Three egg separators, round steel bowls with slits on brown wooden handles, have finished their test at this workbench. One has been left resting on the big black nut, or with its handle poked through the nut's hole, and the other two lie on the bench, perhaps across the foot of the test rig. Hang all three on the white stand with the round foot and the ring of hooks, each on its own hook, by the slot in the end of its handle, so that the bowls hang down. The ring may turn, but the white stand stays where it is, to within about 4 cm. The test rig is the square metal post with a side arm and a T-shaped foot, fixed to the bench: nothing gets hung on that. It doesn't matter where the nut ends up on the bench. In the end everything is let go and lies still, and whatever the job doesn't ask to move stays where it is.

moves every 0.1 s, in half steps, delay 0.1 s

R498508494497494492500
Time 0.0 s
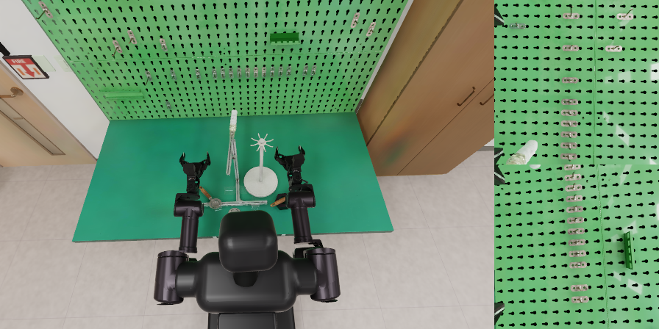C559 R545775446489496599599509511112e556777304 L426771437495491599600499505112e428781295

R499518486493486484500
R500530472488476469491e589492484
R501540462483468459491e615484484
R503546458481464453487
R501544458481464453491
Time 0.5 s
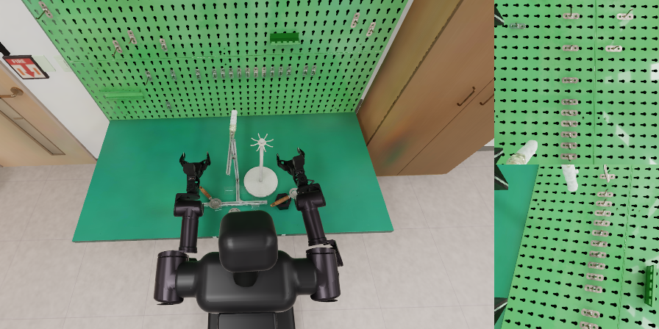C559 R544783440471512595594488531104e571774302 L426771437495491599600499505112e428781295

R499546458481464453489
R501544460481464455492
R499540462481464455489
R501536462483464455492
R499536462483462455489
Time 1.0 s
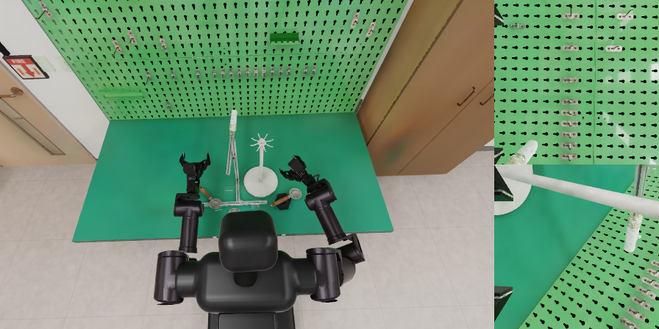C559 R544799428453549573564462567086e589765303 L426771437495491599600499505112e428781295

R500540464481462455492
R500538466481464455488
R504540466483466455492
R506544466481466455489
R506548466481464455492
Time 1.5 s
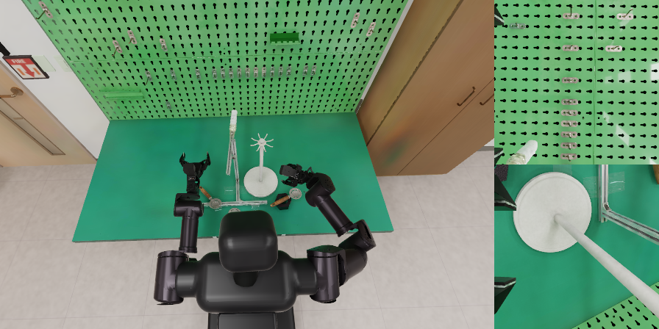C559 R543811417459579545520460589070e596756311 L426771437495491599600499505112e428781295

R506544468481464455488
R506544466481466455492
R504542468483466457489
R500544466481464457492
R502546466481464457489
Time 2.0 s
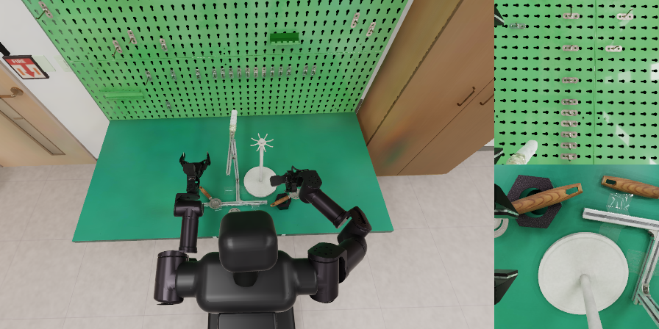C559 R544822407482596521480476595056e594751320 L426771437495491599600499505112e428781295

R500544468481464457492
R502536476484472465492
R499524484490478475495
R502512494495490486500
hold
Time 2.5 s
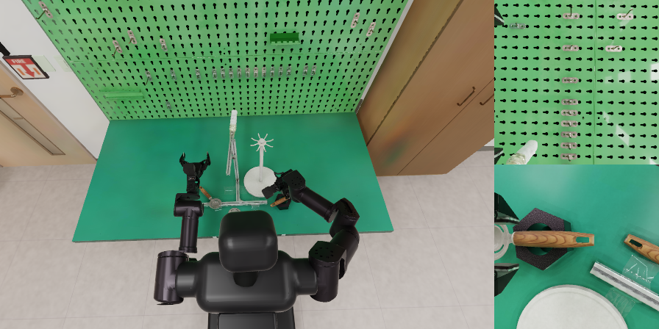C559 R544832399508600506452499588043e587749327 L426771437495491599600499505112e428781295

R504500504
R504500502
R504500502
hold
hold
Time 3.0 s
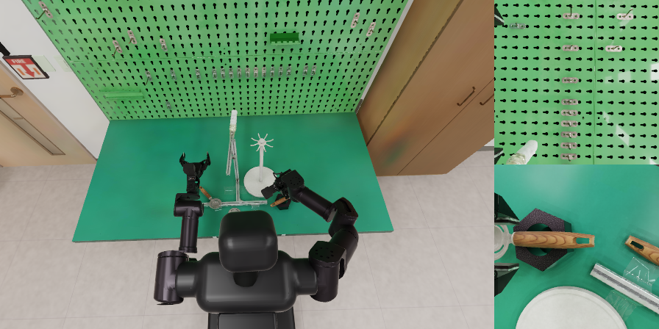C559 R544832400509599505452500588043e586749328 L426771437495491599600499505112e428781295

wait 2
R502510498
R506518498498500500500
R510540495494500500500
R513558493492502499500
R509558493
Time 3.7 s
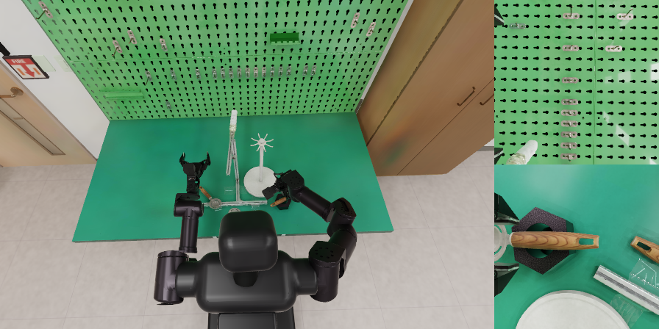C559 R546837400510599504452502588043e584750328 L426771437495491599600499505112e428781295

R504548494
R500534494
R500524494
R498512496498500500460
R498506496500500500460
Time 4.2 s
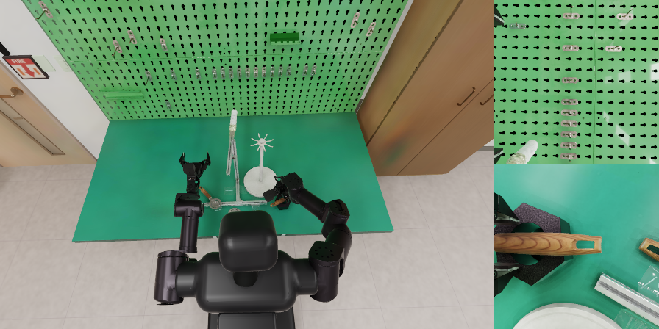C559 R548845400511599502453503588037e580753329 L426771437495491599600499505112e428781295

R498504496500500500470
R498502496500500500479
R498502496500498502479
R496502496500498502479
R496502496
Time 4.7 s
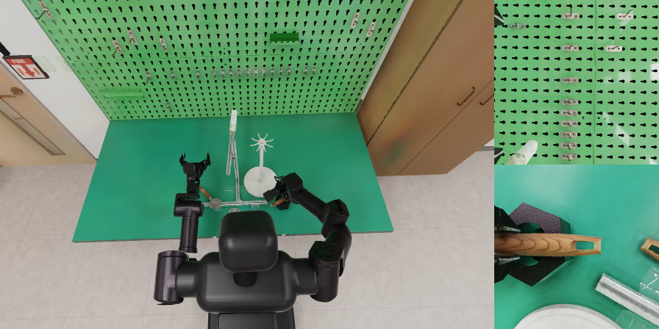C559 R548846400511599502453503588023e579753329 L426771437495491599600499505112e428781295

R496502496
R496502496
R496502496
R496502496
R496502496
R496502496
R496502496
R496486498
R496472498
R494440506500504506490
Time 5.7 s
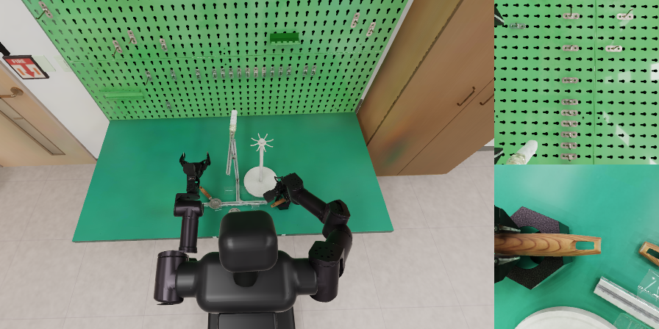C559 R548845398511599501453504588023e581752328 L426771437495491599600499505112e428781295

R491416511501506512490
R488408527504516528490
R486412531503524542490
R490416533503528548490
R488422529501528550490
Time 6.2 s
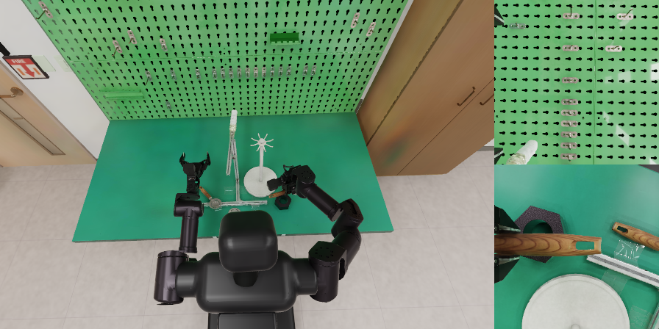C559 R544824403483598501468493595023e590748326 L426771437495491599600499505112e428781295

R488422529501528550490
R488422529503528548490
R488422529503528548490
R488422527501528550490
R490422529501528550490
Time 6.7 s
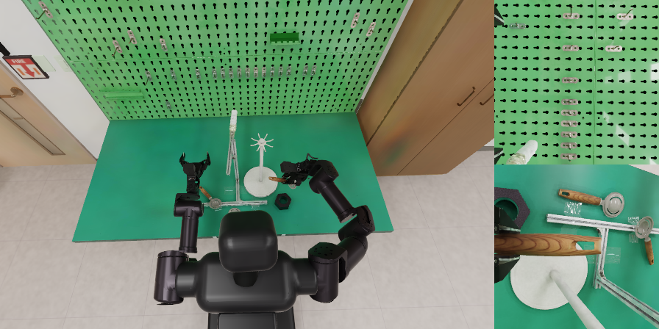C559 R541806409446583509496486599023e596748321 L426771437495491599600499505112e428781295

R490422529501528548490
R490422527501528548490
R486422527501528550490
R486422525501528550490
R484422525501528550490
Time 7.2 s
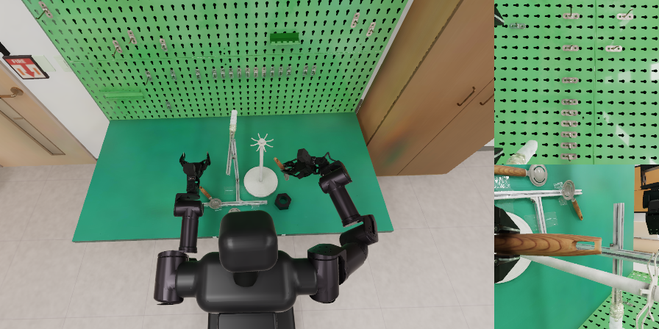C559 R538786417419552528528492596023e597751315 L426771437495491599600499505112e428781295

R489438519499520538490
R491456513500514528490
R493472508503508516490
R496488502
R496492502
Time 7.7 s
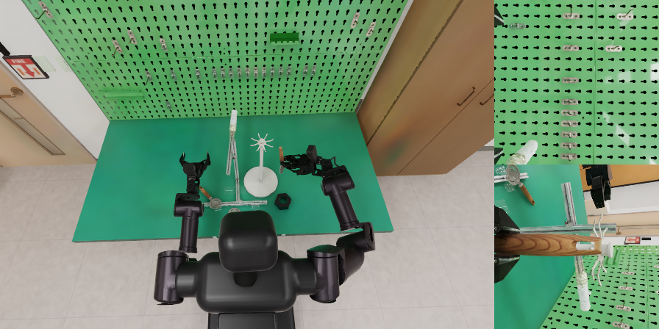C559 R536776420413530540542502591023e596756312 L426771437495491599600499505112e428781295

R498490502
R498490502
R498490502
R498492502
R500494502
R500496502
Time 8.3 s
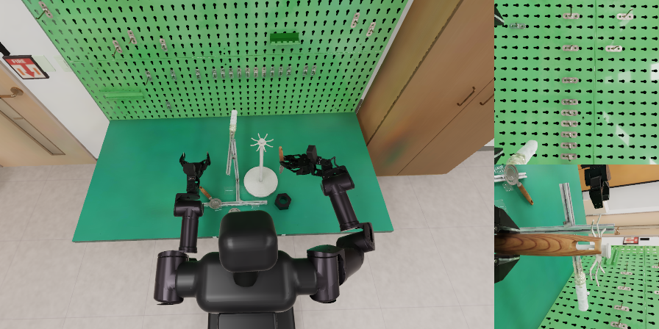C559 R536775420413529540542501591023e595756312 L426771437495491599600499505112e428781295

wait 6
R494504504498500498490
R489508507498502496490
R479516515498504494490
R471520518498504494490
R467516518500502498490
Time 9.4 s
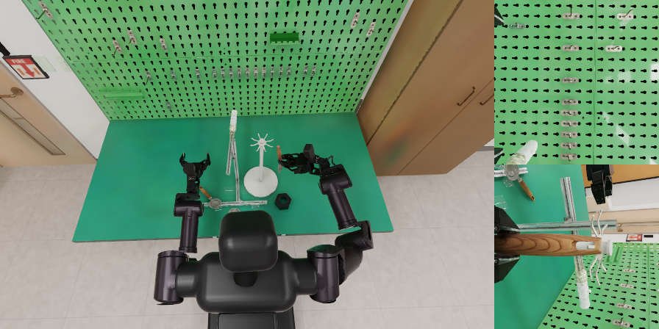C559 R533776423415532541544500590023e594756313 L426771437495491599600499505112e428781295

R473516518502502502490
R475516516502502506490
R475516514502502506490
R475516516502502506490
R475516516501502508490
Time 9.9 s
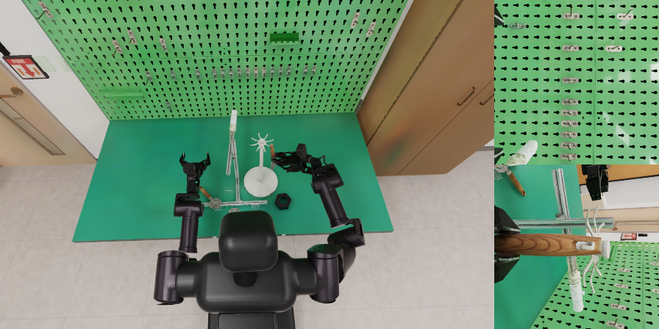C559 R525778427414527543544499590023e588759316 L426771437495491599600499505112e428781295

R479518513503500508490
R483522511503500510490
R491522507501502508490
R496520504502502506490
R502514502
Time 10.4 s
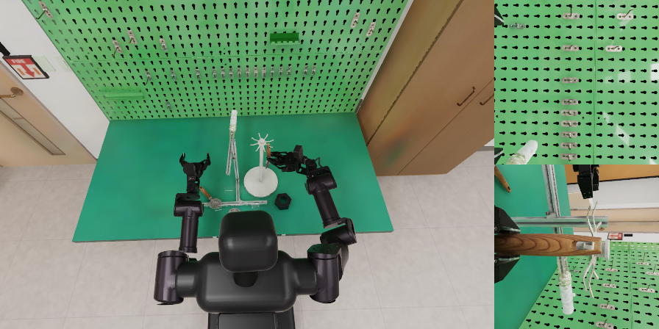C559 R520779429412518544544498590023e582761319 L426771437495491599600499505112e428781295

R504516500
R504512500
R504512500
R504512500
R506512500
R504508498
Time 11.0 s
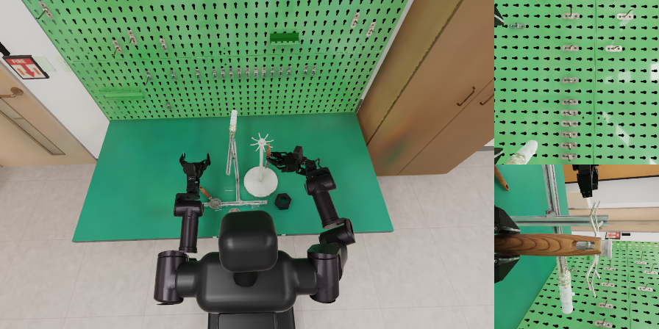C559 R520781430412517544545499589023e581762319 L426771437495491599600499505112e428781294

R502504498
hold
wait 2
R500502500498500500519 L500514494492498497500
R500502500498500500519 L503528488484494493500
R500500500500500500516 L506554476471488486488
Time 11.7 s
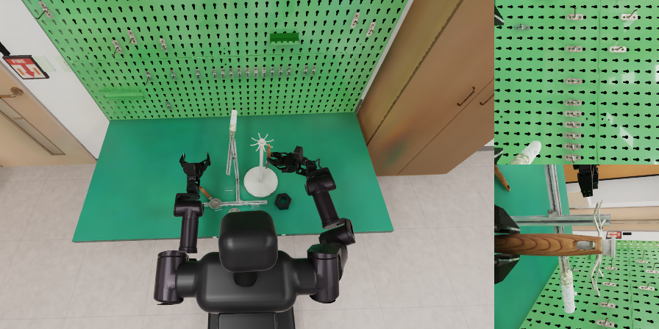C559 R521781430412518544545499589030e581762318 L426773436494495600600498506112e429781294

R502498498500500500505 L510574467459484481488e489504481
R515496491 L511578461455484479482e485500489
R527492484 L513578463455486483488
R540492473496504502500 L513578463455484479484
R542500465490510503500 L512576465455484479488e520496523
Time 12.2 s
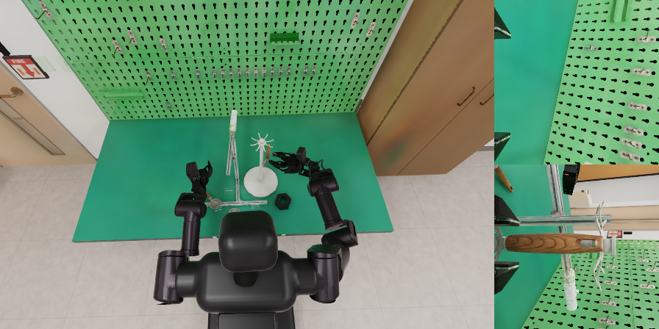C559 R525781427413518545546501589040e583762315 L428794427482536592596487524092e431782292

R516522463476526506500 L508572466455482479483e514492533
R484540463463536508500 L504574468455482481489
R463546453459536509500 L508574468455482479484
R463542457461538511500 L508576468455482479489
R461542459461538511500 L504576468455482479484
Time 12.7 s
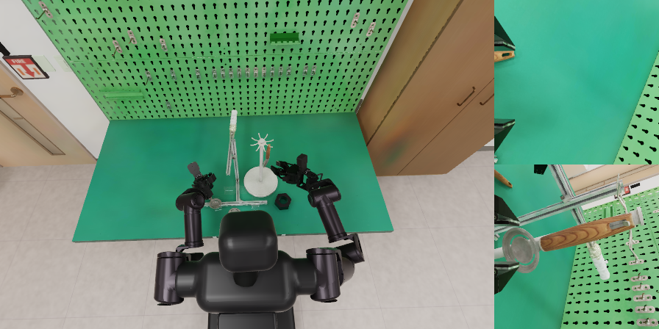C559 R527790420428529563570526567040e586768302 L431816416480574564587484546069e436779301

R460542461461538511500 L508578468453482479489
R460536463463538512500 L508578468453484481484
R460536463461538513500 L510576469455484479488
R458536465461538515500 L508558476465486484488
R460536467463540514500e415522480 L505540484475490488493
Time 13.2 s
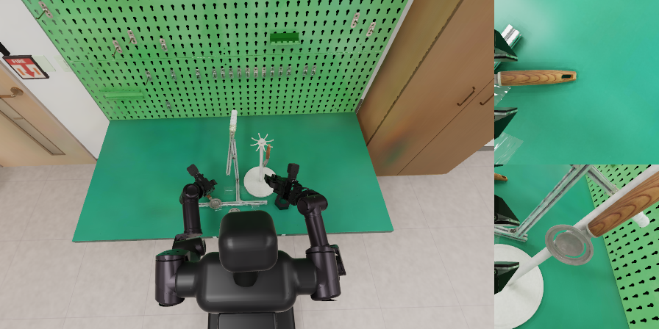C559 R520804410454553571585551517040e567778293 L433838406489597522576494565046e434773313

R460536467463540514500e423514483 L504518496488494493500e479486521
R462542467461540511500 Le474494504
R460546465459540513500 L492500499
R458550463459540513500e486500497
R462554463459538511500e496500504
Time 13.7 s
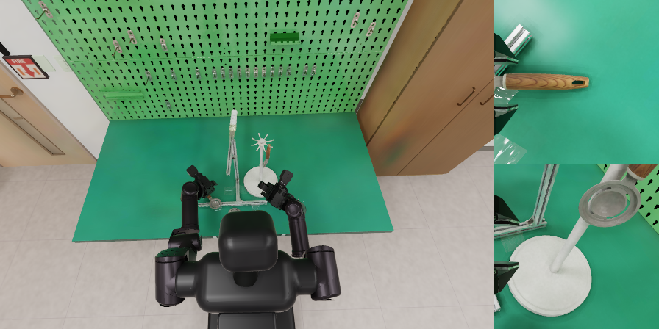C559 R513813403473572564577556469040e552781290 L434840405492598517574495567043e431771317

R464556462457538509500 Le476498498
R464550468459538509500 Le472498498
R458546469461538509500e492494532 L492506495
R462546467459538509500 L504502498
R466544470459538507500 L506500498
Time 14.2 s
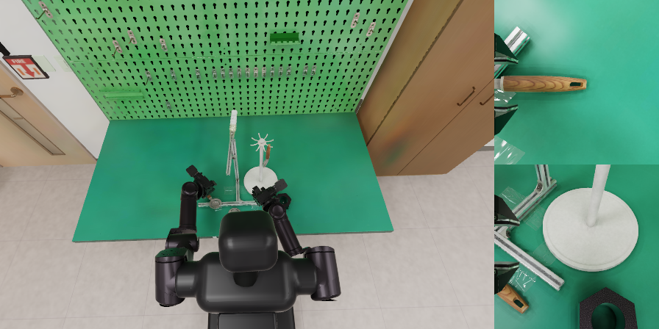C559 R505827393486591540551541424040e549780294 L433840406491598517574495567043e428770317

R466544472461540507500 Le474496500
R464542472461538507500 Le470494500
R466542472459538507500 L492502497
R468540476461538507500
R477530484472530504500 L504498502
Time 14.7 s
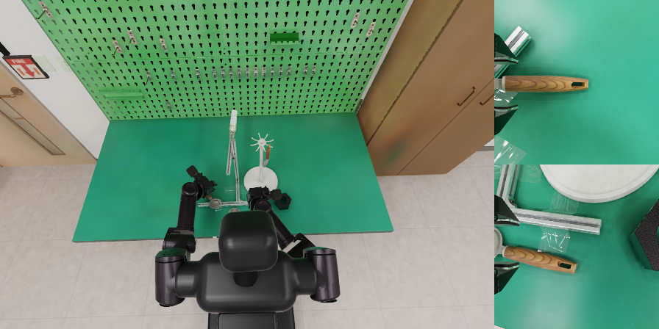C559 R496841382485599504510505401040e546775307 L433841405491598517574495567043e425770316

R484520493480522501500 L504498502
R492508499490510501500 Le478494503
R499498508 Le480494501
R502500504 L494502498
hold
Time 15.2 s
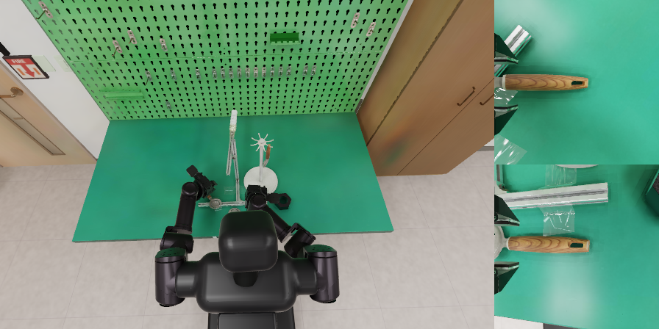C559 R494843381484599496501496400040e545772314 L433840405491598517574495567043e423770317

L504502498
hold
hold
hold
hold
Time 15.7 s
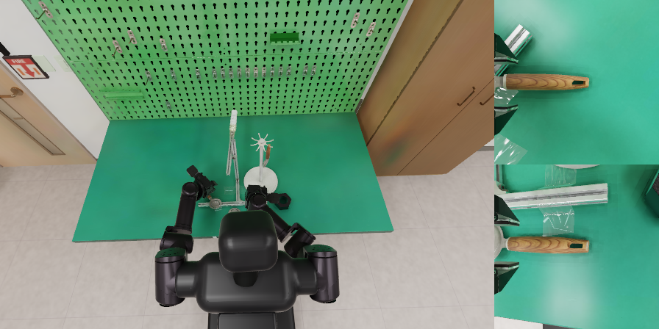C559 R494843381484599496501496400040e545771315 L434840405492598517574495567043e423770317

hold
hold
R496508500
R492518499
R482536497498502500500
R478550499496504498500
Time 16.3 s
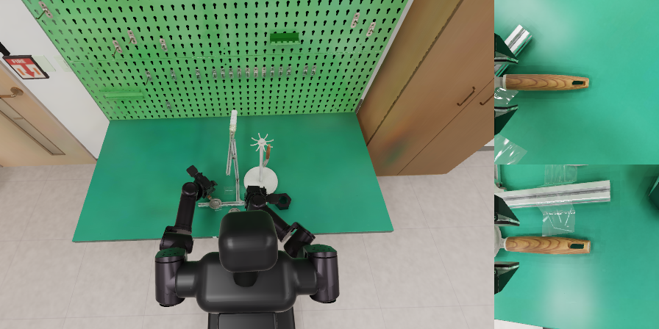C559 R492848380483598496500496400040e544770317 L434841405492598517574495567043e423770317

R488544501
R497532510
R500524506
R506514506
R502506504500500500460
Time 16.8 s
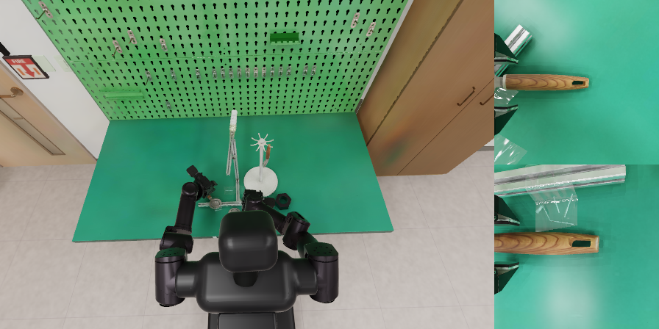C559 R490857380485599495499494400040e542765324 L434841405492598517574495567043e423770317

R500502502500500500460
R500500500500500500473
R500500500500500498479
R502500500500500500479
R502498500500500500479
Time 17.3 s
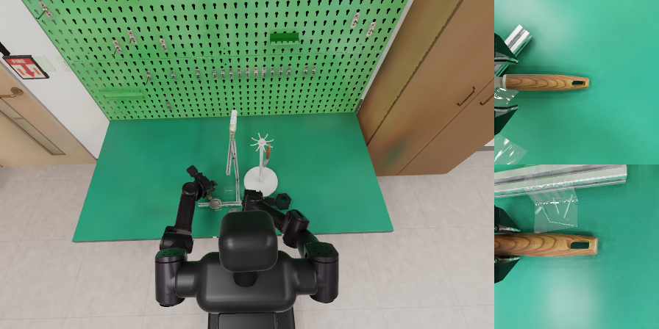C559 R489857380485599495499494400023e542764325 L434841405492598517574495567043e423770317

hold
hold
hold
R496500498
hold
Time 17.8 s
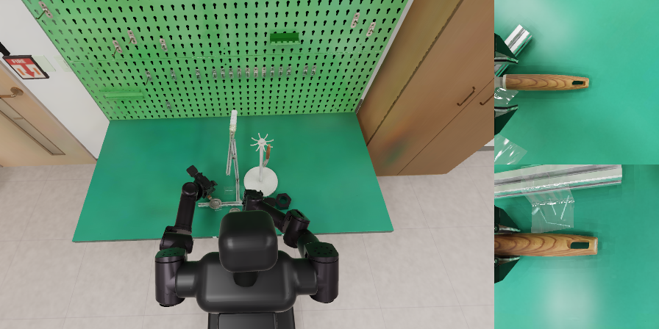C559 R490857380485599495499494400023e543764325 L434841405492598517574495567043e423770317

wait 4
R500484500
R500468502
R508444507506496496490
R511424511511490493490
R517426517521478485490
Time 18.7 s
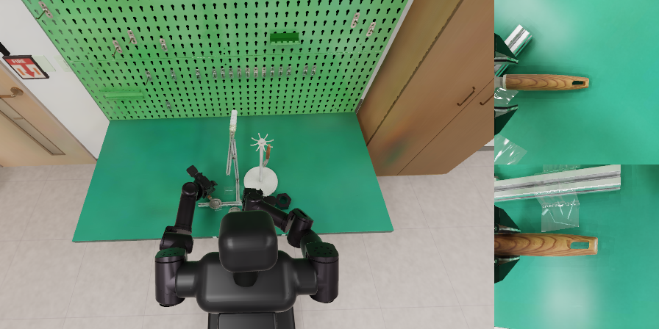C559 R491847380488599496502496400023e548763327 L434841405492598517574495567043e423770317

R522436524532466478490
R527444520536462474490e544468531
R529444522536462472490e540460537
R530440528538460470490
R528440528536462472490
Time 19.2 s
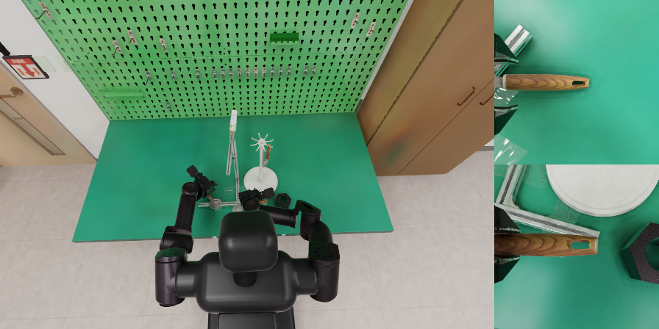C559 R496835384505597522533519408023e558757332 L434841405492598517574495567043e423770317

R526442524536462472490
R526440524536462472490
R527440522536462472490
R528438524536462472490
R528440524536462472490e520438533
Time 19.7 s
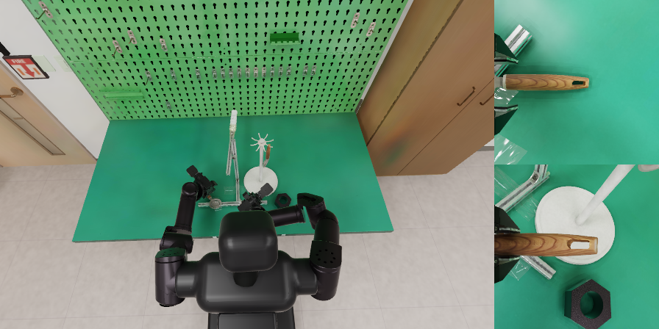C559 R503821388514582555568532434023e565747339 L434841405492598517574495567043e423770317

R526440524536462472490e516436531
R524436526536462472490
R526438526536462472490
R526440524536462472490
R529440522536462472490
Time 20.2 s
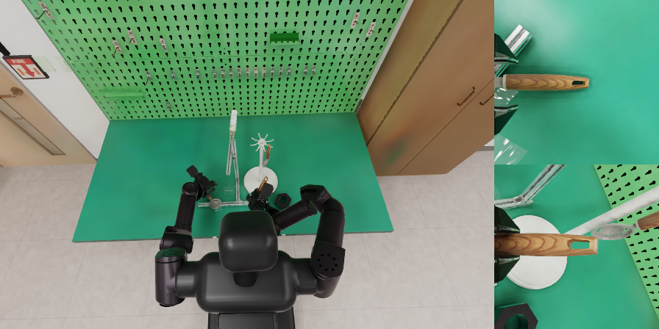C559 R509806393507557582593527473023e570734344 L434841405492598517574495567043e423770317

R527440522536466472490
R524440524534468472490
R510440531528482476490
R501438538525494480490
R475434546521512485490e475490510
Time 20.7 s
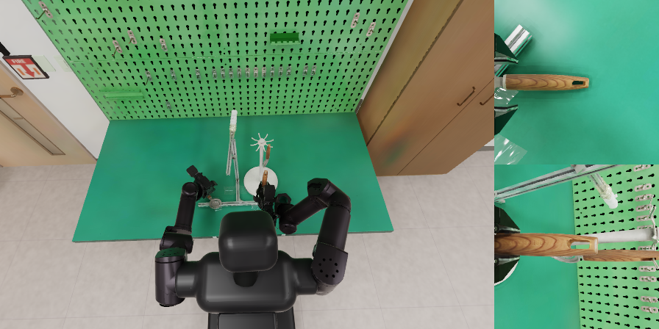C559 R513793398495533594600507503023e574725346 L434841405492598517574495567043e423770317

R468436556515530489490e548622439
R450436561510544499490e520762355
R475446573504568500490e420804318
R509452583502578498490e356768322
R548470589494588496490e322712340
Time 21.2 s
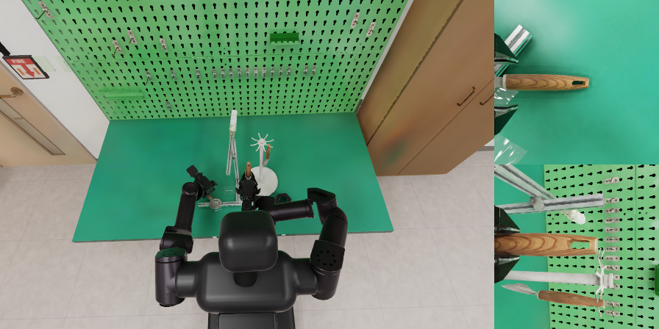C559 R492776404503519598600504496023e571745338 L434841405492598517574495567043e423770317

R591514574484582493490e356648370
R601554545476562494490e404592405
R566566508478532499490e459540449
R518530497492508499490
R506506502
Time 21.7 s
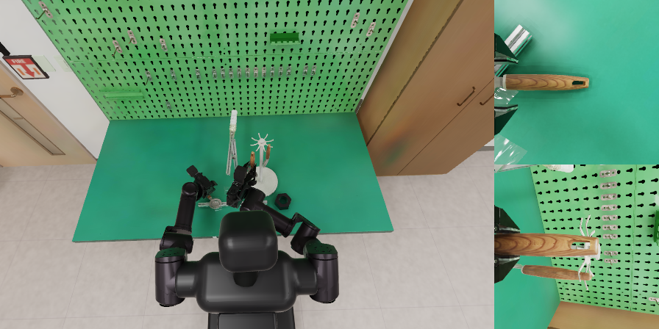C559 R500774414538522590592501461023e551768320 L434841405492598517574495567043e423770317

R506504504
R506504504
R508504505
R504502502
hold
hold
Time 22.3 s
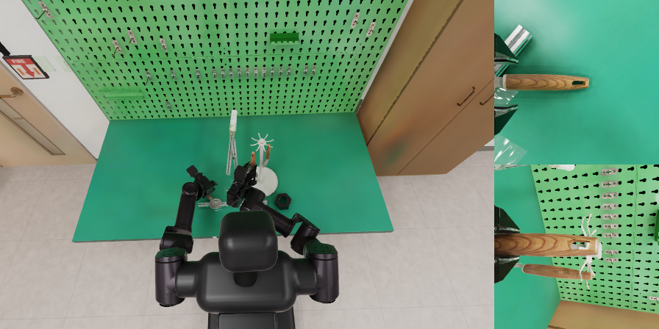C559 R500775414538522590592501460023e551768320 L434841405492598517574495567043e423769317

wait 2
R504504506 L496516502499500492500
R505506510500502500490 L492532501499500486500
R511510521502504500490 L486546505497500484500
R510512529502506500490e480502497 L489556509497500484500
R514510531e484502499 L489542507498500494500
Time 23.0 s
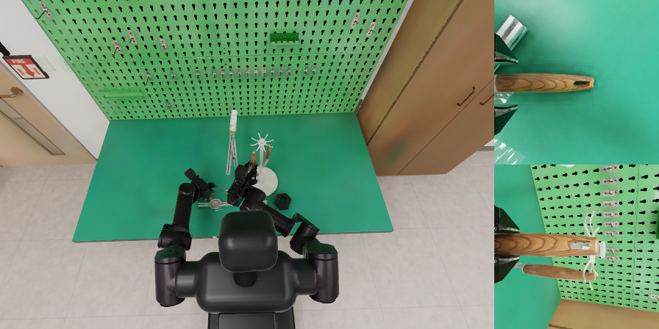C559 R502776418541521589591501458023e550768320 L433851406504599516573486567043e421766320

R512512525 L495524508
R516508525 L501508508500500500460
R516502527 L506498504500500500460
R519500517502484500490 L504496504500500500470
R522500507502470500490 L504498502500500498478e492494503
